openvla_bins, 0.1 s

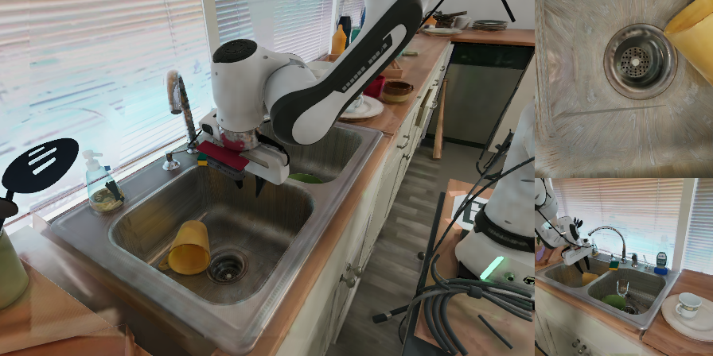R -46 26 686, 1 67 74, -84 -40 37, 47. Camera 445, -3 -82 -58

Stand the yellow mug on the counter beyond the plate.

122 132 127 129 118 118 153
